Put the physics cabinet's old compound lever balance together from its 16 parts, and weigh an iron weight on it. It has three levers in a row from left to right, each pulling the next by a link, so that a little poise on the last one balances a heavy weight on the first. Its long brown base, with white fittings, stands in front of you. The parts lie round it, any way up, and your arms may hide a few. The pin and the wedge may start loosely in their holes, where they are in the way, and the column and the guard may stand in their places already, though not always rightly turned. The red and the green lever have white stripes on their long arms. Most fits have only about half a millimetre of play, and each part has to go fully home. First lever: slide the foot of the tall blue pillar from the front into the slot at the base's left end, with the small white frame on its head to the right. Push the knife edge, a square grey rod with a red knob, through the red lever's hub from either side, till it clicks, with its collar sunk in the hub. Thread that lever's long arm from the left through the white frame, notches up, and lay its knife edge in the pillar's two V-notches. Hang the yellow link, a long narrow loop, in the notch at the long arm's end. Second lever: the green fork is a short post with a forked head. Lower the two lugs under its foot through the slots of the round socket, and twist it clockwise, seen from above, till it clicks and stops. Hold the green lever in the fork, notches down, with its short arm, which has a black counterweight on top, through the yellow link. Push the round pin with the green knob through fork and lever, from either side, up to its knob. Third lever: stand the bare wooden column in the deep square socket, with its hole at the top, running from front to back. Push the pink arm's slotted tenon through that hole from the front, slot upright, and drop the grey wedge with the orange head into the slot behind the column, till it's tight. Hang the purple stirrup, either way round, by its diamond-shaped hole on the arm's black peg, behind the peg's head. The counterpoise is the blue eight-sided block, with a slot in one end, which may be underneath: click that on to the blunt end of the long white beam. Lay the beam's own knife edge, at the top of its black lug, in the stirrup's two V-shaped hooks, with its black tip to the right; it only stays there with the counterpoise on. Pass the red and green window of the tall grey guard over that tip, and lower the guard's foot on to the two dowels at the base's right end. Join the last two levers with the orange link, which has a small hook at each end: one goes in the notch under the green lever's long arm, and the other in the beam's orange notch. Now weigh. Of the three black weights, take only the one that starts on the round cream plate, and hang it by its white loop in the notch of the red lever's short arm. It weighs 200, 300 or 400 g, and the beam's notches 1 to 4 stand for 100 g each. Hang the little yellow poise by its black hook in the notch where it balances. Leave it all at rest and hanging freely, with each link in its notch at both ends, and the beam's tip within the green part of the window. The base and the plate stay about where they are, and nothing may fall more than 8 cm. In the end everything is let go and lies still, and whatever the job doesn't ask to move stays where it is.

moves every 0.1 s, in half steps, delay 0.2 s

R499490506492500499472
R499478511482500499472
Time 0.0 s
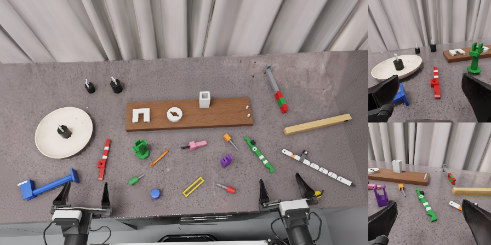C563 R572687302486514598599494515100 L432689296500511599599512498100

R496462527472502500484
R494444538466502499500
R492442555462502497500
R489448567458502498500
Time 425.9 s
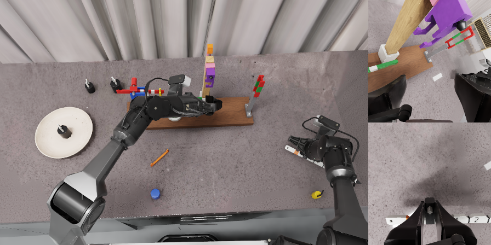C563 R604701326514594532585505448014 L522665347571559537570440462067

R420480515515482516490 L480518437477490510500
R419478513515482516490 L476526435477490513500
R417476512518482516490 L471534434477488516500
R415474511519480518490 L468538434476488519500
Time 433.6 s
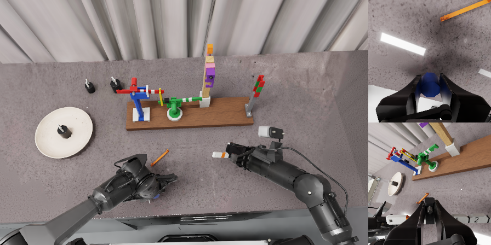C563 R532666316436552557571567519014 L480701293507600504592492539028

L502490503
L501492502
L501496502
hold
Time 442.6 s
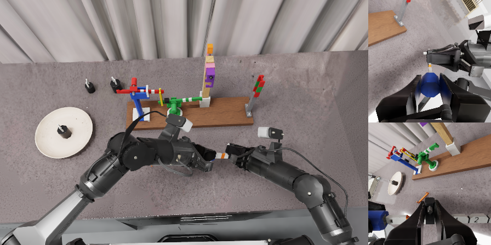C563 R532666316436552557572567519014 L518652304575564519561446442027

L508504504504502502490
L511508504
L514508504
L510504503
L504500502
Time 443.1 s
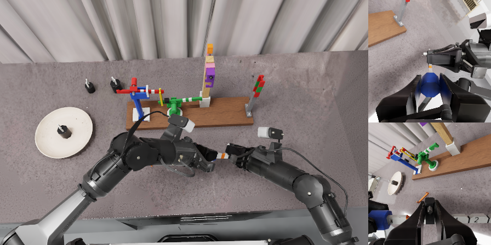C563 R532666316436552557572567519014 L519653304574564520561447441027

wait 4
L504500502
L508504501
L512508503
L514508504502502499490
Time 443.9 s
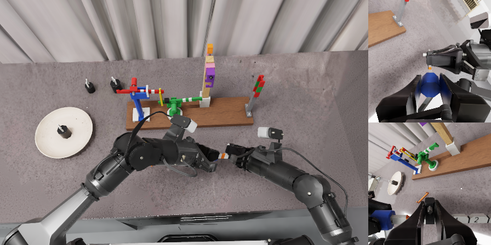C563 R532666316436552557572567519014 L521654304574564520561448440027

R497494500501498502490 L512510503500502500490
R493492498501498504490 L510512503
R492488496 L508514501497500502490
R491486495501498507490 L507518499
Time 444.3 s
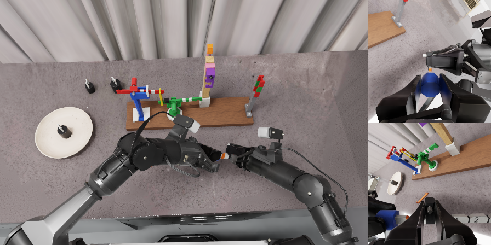C563 R532666316436552557572567520014 L522655305574564520561449439027

R491486495499498506490 L506516501
R491488495 L504516499
R491488495 L504516499
R492488496 L504516499
R492488496 L504516499
R492488496 L504516499
R493488495 L504514499
R495488497 L504514499
R495490497 L503514498
R493490498 L502512499
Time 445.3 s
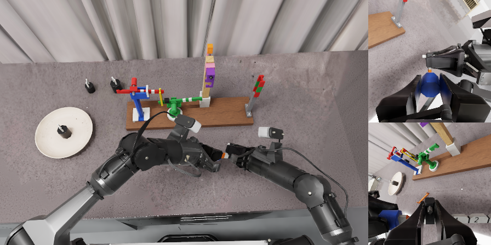C563 R532666316436551557571568519014 L523656305574564520561449439027

R493488498 L502510499
R493490498 L502510499
R493490498 L502510499
R495490497 L502510499
R495490497 L502510499
R493490498 L502512499
R493490498 L502510499
R495490497 L502510499
R493492498 L502512499
R497496500501500502490 L500506500
R501500502502500499490 L497500500500500500490
R502506503500500497490 L496494498
R502506503 L496494498
R502504503 L497496500
R502504503 L497496500
R502504503 L496496498
R502506503 L496496498
R502506503 L497496500
R502506503 L497496500
R502504503 L497496500
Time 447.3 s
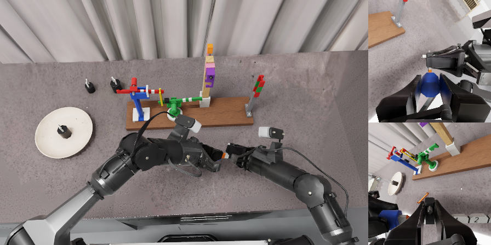C563 R532666316436552557571567519014 L523656305574564520561448440027

R504506502
R504506502
R504506502
R501506502
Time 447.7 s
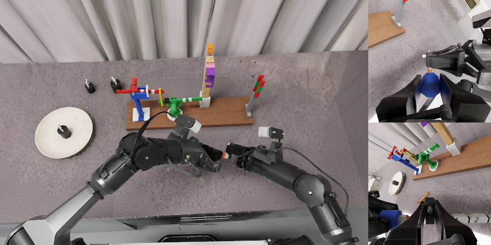C563 R532666316436551557571567520014 L523655305574564520561449439027

R501506502
R501504502
R504504502 L498498501502500499514
R503504500 L500498500502500499514
R503504500 L500498500502500499512
R503506500 L499494498
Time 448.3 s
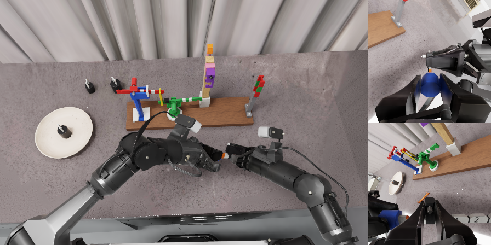C563 R532665316435551557571568520014 L523656305574564520561449440034

R503506500 L498492497
R503504500 L497492500
R503504500 L499490498
R503504500 L499488498
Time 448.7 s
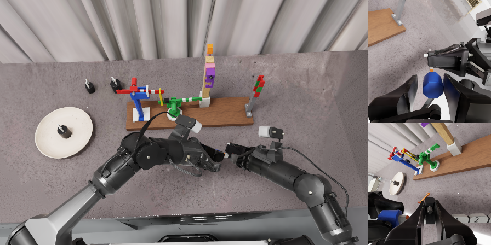C563 R532665316435551557570568519014 L523657305573565519561449440040

R503504500 L500490500
R503504500 L500494500
hold
hold
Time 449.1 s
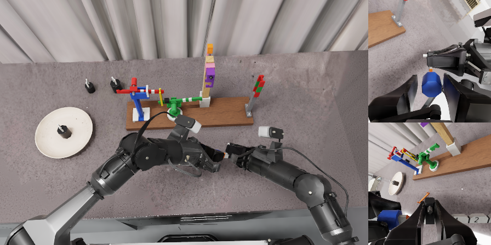C563 R532666316435551557571568519014 L523656305574564520561449439040

hold
L493496498
L488492497
L475480494
L464474490
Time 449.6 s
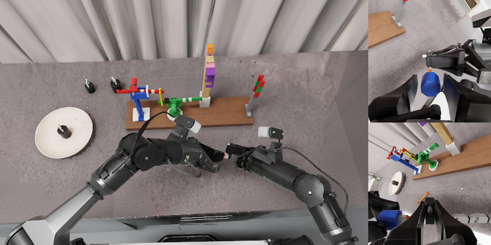C563 R532666316436552556571568519014 L522656305574564520561449439040

L459470487
L458468485
L471476490
L485486494
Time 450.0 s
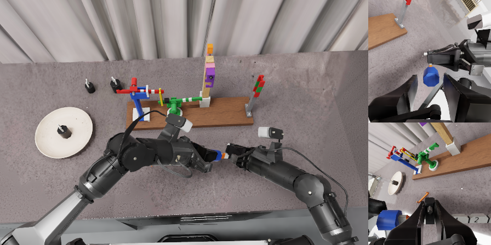C563 R532666316436552556571567519014 L517651304574564521561449439040

L496496498
hold
hold
R502506503495500494490 L482500516500494503500
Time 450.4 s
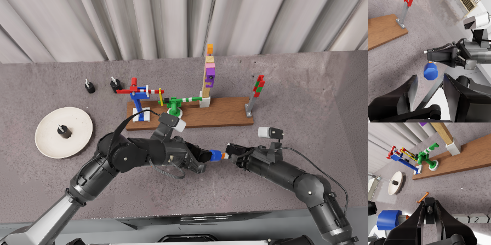C563 R532666316436552556571567519014 L514649303574564521561449439040

R504514505491500489490 L465504533501486504500
R506522508486500483490 L445506546505480506500
R506528508481498479490 L433508553506476508500
R509530508480498478490 L427512553506474511500
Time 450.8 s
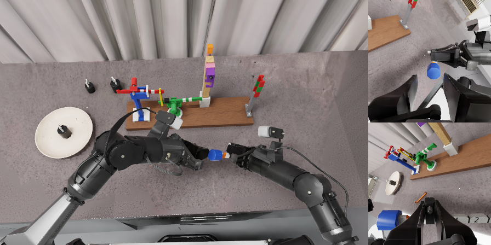C563 R533667316438554556574565518014 L511648306573564523563449441040

R509532505479498476490 L423518551506474511500
R509534505480498475490 L419520549504472512500
R509534505480498475490 L416520549505472509500
R508524504485498481490 L439516536503480508500
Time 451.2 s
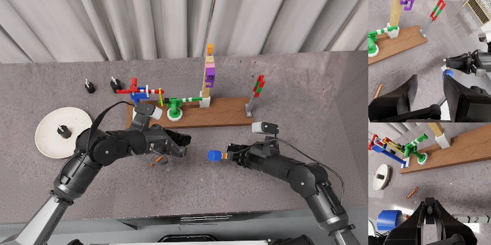C563 R534671317444567550581557514014 L500648314567565536572454448040

R507526502485498481490 L436516533505480509500
R505530503485498478490 L431516535506478511500
R507536505482498474490 L416518539506472513500
R507528502487500480490 L436516533505480509500
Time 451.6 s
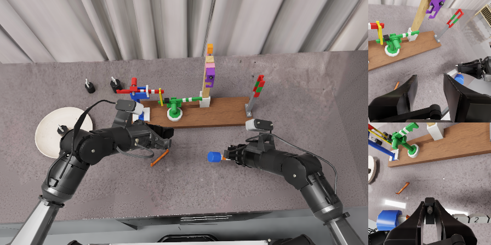C563 R535675317451576543586550511014 L489649319561566544579457456040

R508532501485500478490 L432516531505478509500
R508538504484500477490 L426518528505476509500
R509544505482500474490 L412518531504472512500
R510534503485502478490 L433516525504478512500
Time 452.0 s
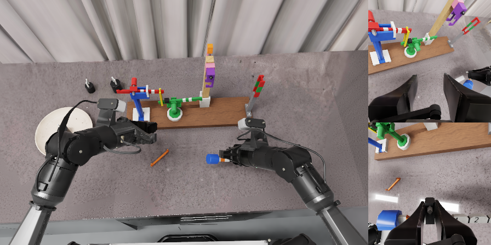C563 R535680318459584536591541509014 L478650323552567553585461465040

R512538503485504478490 L431516522504478512500
R514542502484504477490 L422518521504476512500
R517552505482504474490 L406518523504470512500
R517540502485504478490 L428518519503478510500
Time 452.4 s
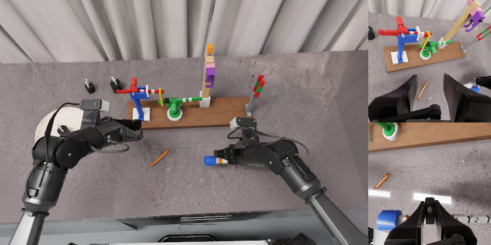C563 R535686318467590529594533506014 L468651326543568560590465474040

R521540501487504477490 L426518516503478513500
R523542500486506476490 L419518511503476513500
R527550502482508471490 L403520510502470516500
R526536500486506476490 L425518511503478513500
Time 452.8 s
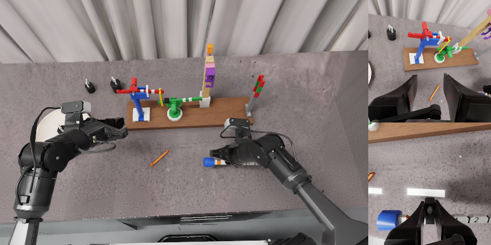C563 R535693319475594522597525502014 L456652327533568566594469486040

R527530499488506479490 L424518507501476514500
R528524496489506480490 L417518502501474514500
R530528496490506477490 L403520497500470516500
R529520495492504481490 L424518501500476513500
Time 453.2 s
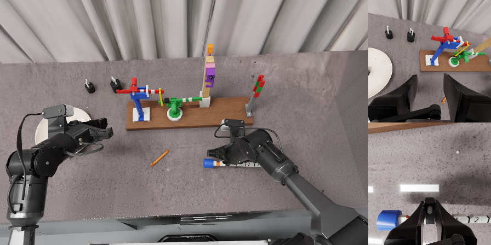C563 R536699320484597516599517498014 L445653327521568570596474497040

R528518493495502484490 L423518497500476513500
R525520493496500488490 L417520492498474514500
R525524493497500490490 L402520486500470516500
R523522494497500490490 L424518491498476514500
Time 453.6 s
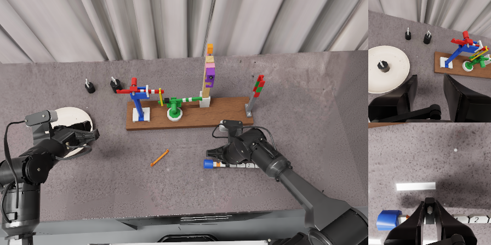C563 R537703320488598513599512496014 L434653325509568573597478509040

R523522494498500488490 L423520487497476515500
R523524494498500488490 L418520481497474515500
R523530494497500490490 L405522473496468518500
R523522494498500491490 L427518482497476515500
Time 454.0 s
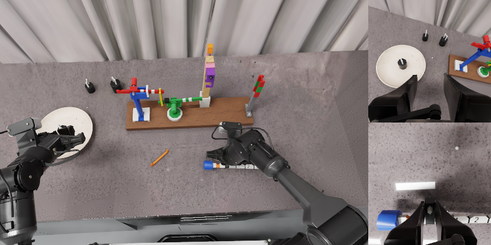C563 R537706320489599513599512496014 L423654321496568573596483522040

R523512494498500491490 L427518479497476515500
R522510493498500491490 L421520471496472514500
R524508491497500490490 L411522461494468515500
R524508491497500490490 L411522456492468516500
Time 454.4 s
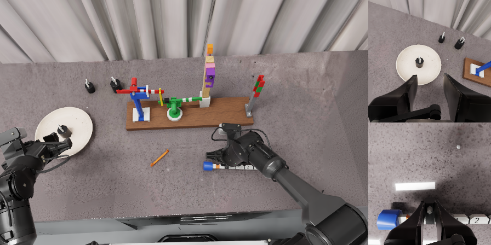C563 R537708320489599513599512496014 L413655316482567572593488534040

R524508491497500490490 L418520458492470516500
R521506494498500491490 L429518462492474516500
R515502496498502494490 L438518470493478513500
R510500497 L448516480493484511500
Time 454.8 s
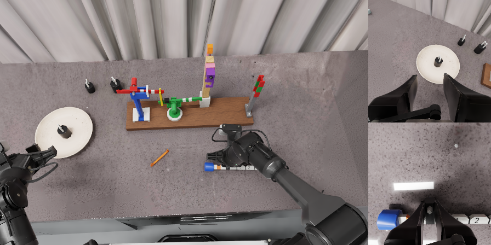C563 R538709319491599513599510496014 L402657309468567567587493549040

R508500497 L455516482493486511500
R508500497 L459516484493488511500
R506500498 L462516487492488509500
R504500499 L462516487492488509500
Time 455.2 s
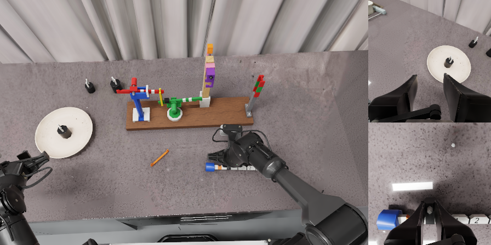C563 R539709319492599513600509496014 L397657304460566564583496556040

R503500498 L463514489493490508500
L463516489493490508500
L464514490493490508500
L471514495494492505500
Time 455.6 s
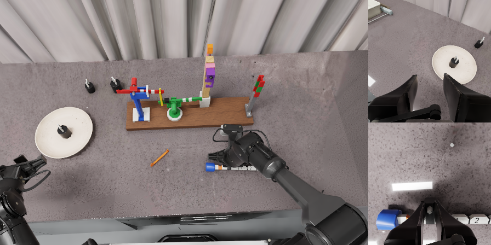C563 R539709319492599512600508495014 L395658302456565562581498559040

L473514498494494505500
L474514500494494505500
L476514501494496505500
L476514501494496505500
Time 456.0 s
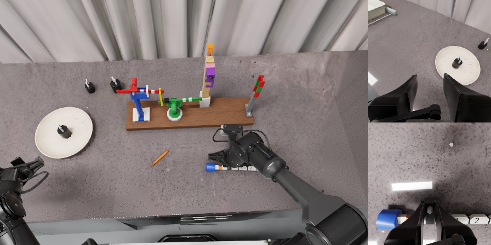C563 R539709319492599512600508495014 L394658300455565561579499561040

L477512503494496505500
L480510503494496505500
L486508501
L492508503
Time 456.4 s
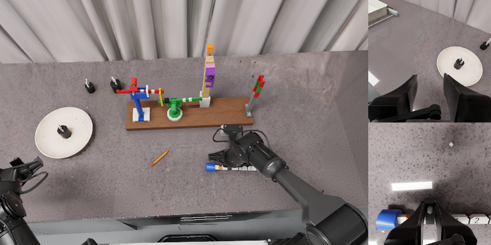C563 R539709319492599512600508495014 L392658300452564560579501562040

L498506504
L501504504
hold
hold
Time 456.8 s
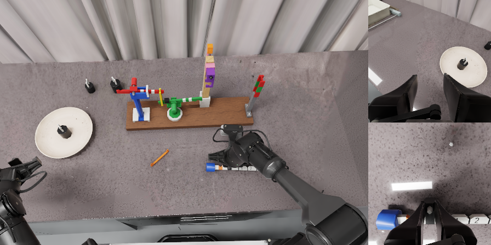C563 R539709319492599512600508495014 L391659300451565559578502562040

hold
R500500500500500500524
R500500500500498500524
R500500500500500500519
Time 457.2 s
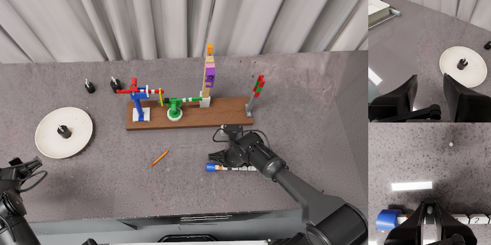C563 R539709319493599512600508495016 L391659300451565558578502562040

R497496502
R497496505
R497498505
R498498504
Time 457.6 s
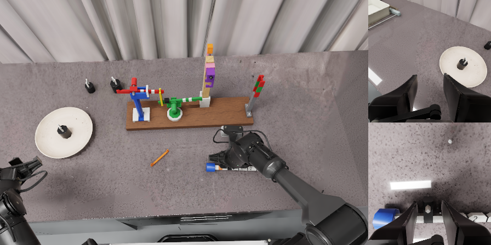C563 R540710318493599511600507496037 L391659301451565558578502562040

R498496504
R498496504
R497498502
R497498502
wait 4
R499492498
R500486497
R502470493
R506456488
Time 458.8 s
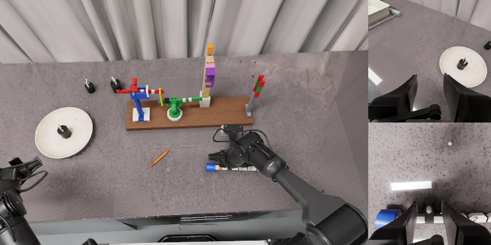C563 R540709319493599512600508495037 L391659301451565558578502562040

R506446485
R506442485
R511458481498510501500
R517474479498522504500
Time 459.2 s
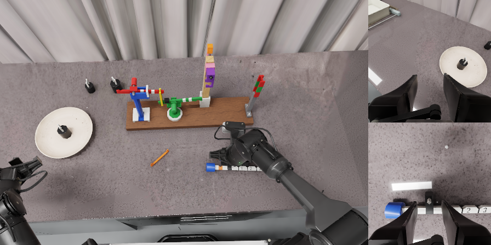C563 R540702319493599513600508495037 L391659301451565558578502562040

R523488477496534508500
R530494476495542509500
R531500475493546508500
R529504475492548509500
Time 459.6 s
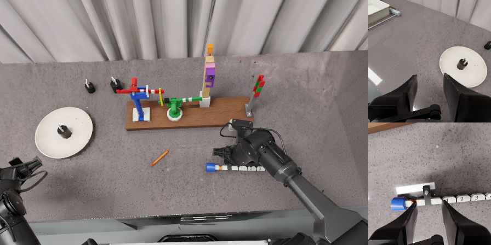C563 R542697317492599515598511483037 L391659301451565558578502562040

R527506476492548509500
R525508477492548509500
R525508480491548507500
R524510481489550509500
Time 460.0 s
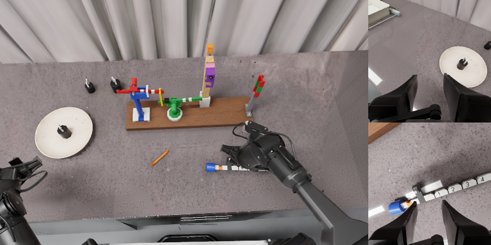C563 R547696314491598516590515458037 L391659301451565558578502562040

R522512483489550509500
R522512483491550507500
R520512484491548507500
R520512487491548507500
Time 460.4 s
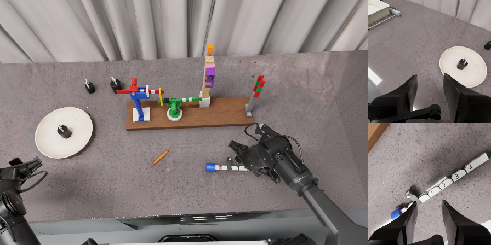C563 R550696312490598516574518435037 L391659301451565558578502562040

R521512488491548507500
R518514488491548507500
R518514488491548507500
R518514491491548507500
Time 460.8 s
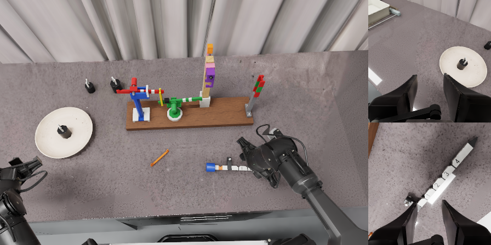C563 R553696311491598517553519418037 L391659301451565558578502562040

R517514492492550509500
R518514494492550509500
R516512495493548508500
R515512496493548508500
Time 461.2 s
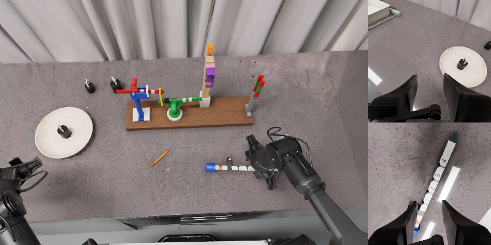C563 R556697310491598518528519406037 L391659301451565558578502562040

R513512497495542507500
R512512498495538507500
R508512497495524504500
R503512498496512501500
